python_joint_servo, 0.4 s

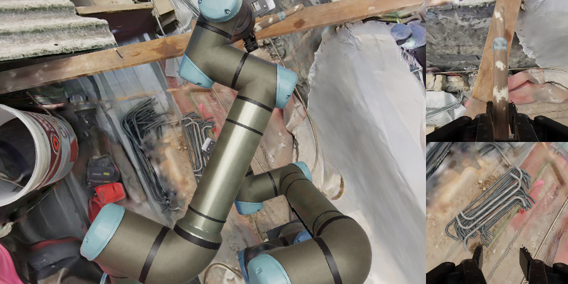R joints 86 -88 148 -164 -88 136, 372 -94 121, 23 1 -97, 64 -76 14, 50. L joints 44 -69 57 -99 -97 -137, 580 -235 538, 15 -34 -93, -99 -4 -14, 22. Camera 172 21 1499, 18 -7 -98, -37 -93 0
right.servo_j([1.505, -1.538, 2.590, -2.854, -1.544, 2.375])
right.gripper.move(0.050)
left.servo_j([0.776, -1.201, 0.989, -1.727, -1.698, -2.393])
left.gripper.move(0.022)

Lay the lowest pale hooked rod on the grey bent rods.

right.servo_j([1.420, -1.733, 2.554, -2.687, -1.531, 1.748])
left.servo_j([0.652, -0.961, 0.611, -1.631, -1.632, -2.333])
left.gripper.move(0.000)
